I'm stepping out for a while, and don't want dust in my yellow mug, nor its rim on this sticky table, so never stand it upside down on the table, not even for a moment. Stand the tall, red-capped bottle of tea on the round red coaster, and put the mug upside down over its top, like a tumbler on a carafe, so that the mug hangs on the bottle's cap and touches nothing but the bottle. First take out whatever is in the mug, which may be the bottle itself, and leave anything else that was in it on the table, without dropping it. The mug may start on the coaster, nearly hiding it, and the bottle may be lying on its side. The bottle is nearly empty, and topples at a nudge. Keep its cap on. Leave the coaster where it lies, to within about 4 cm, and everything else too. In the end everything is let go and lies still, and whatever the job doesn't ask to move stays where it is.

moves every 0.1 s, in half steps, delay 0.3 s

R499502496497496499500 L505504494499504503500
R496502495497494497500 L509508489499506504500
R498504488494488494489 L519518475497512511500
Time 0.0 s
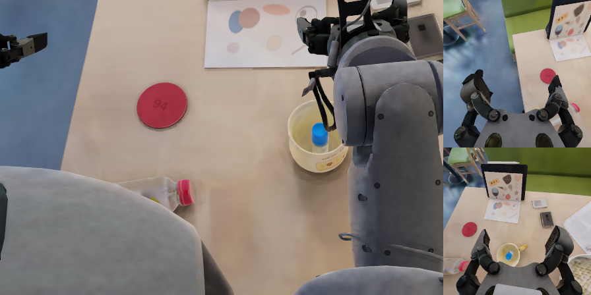C565 R524658369490555583599503510121e525658245 L403658375520559578597500475121e383654253

R495504485491480492489 L527528464497518516500
R498506482489476491475 L534534454494524521493
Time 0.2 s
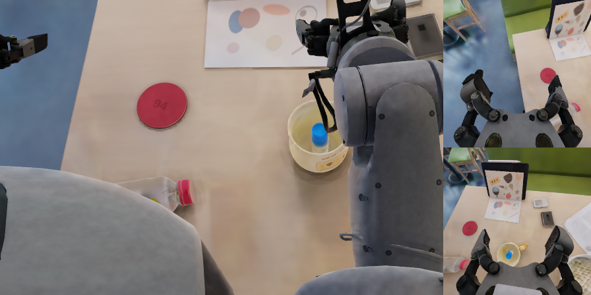C565 R523659368489556582599503511121e526658245 L404658375520560578597501474121e382654253

R498508480488474489481 L538540448495528523493
R499514477488472487470 L543540449495530523491
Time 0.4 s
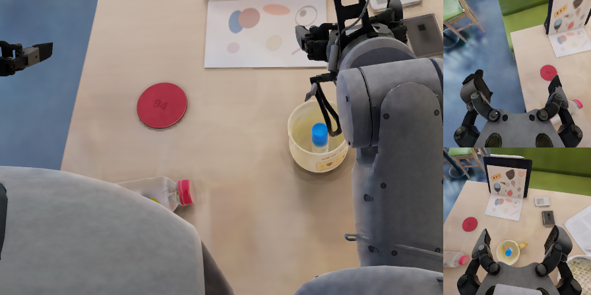C565 R522660367485558580599501517115e528658245 L406660372521561576595505469121e381653251

R501516477485472486479 L543540449493528523494
R504518478485472486469e573474511 L541538450493528523492
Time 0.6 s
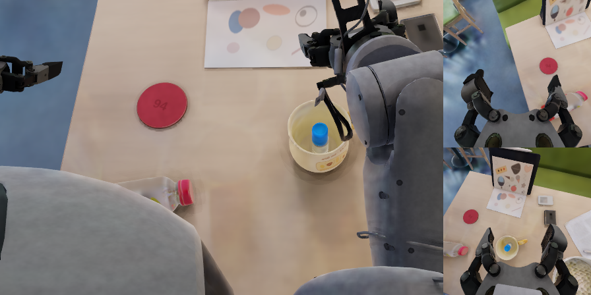C565 R521660365480562576597499526100e531657245 L409664367523564573591512461117e378652248

R502516480488472487479e579468511 L543538449495528523494
R503522476485472486470 L540538448495528523493
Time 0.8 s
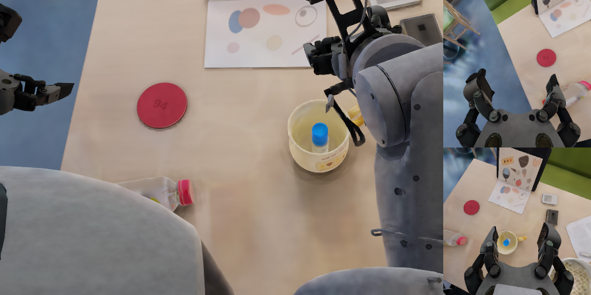C565 R520662363476565572594498534087e534656246 L412667364525567570587517454113e376651246

R501524477485472486480 L544538446493530523495
R500526479486470488485e571458518 L542538447493530523500
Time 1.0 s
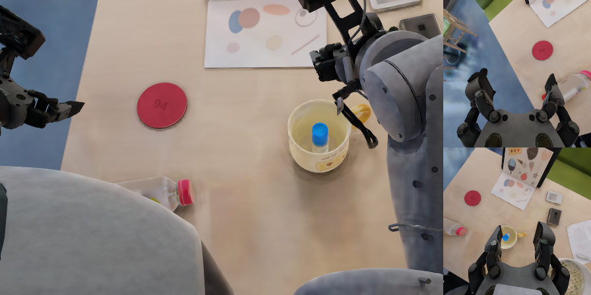C565 R520664360471571564589496546064e542654247 L418672357525571565579524443107e373650245

R500528479486470488494e577450520 L542536447495528523500
R505532477484472484500 L540534448495528523500
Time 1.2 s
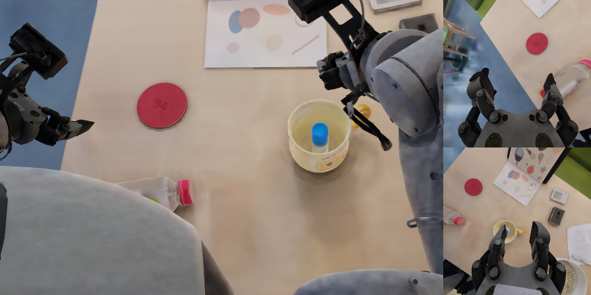C565 R519666357468576557583494555046e548651248 L422676352526575561570529435103e370649244

R499532477485472486500 L542534445494530521500
R498518488491484492500e545460517 L525520467495518512500
